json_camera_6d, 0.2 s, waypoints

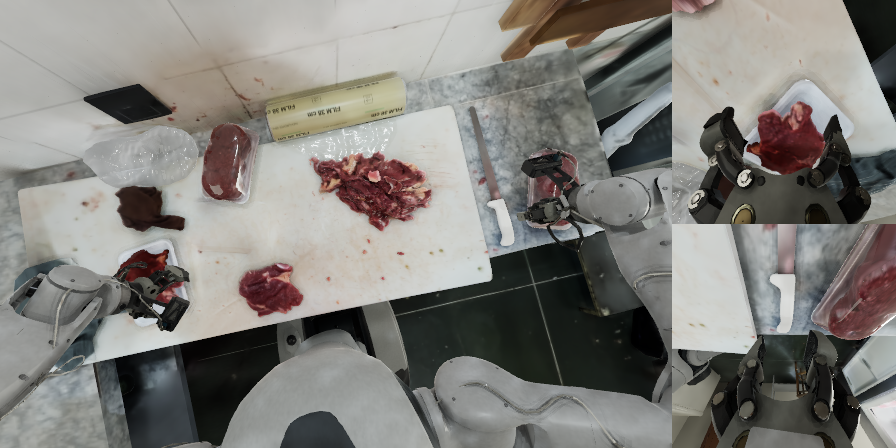R 481 -25 679, 0 7 100, 97 -25 2, 55. L -423 181 715, 22 21 95, -50 86 -7, 112. Camera 782, 0 -7 -100
{"right": {"position": [0.481, -0.025, 0.679], "rotation": [-0.246, -0.967, 0.069, 0.969, -0.245, 0.021], "gripper": 0.055}, "left": {"position": [-0.423, 0.181, 0.715], "rotation": [0.839, 0.459, -0.292, -0.498, 0.864, -0.071], "gripper": 0.112}}

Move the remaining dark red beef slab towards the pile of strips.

{"right": {"position": [0.481, -0.025, 0.679], "rotation": [-0.248, -0.966, 0.070, 0.969, -0.247, 0.022], "gripper": 0.056}, "left": {"position": [-0.390, 0.183, 0.707], "rotation": [0.828, 0.473, -0.300, -0.513, 0.856, -0.066], "gripper": 0.097}}
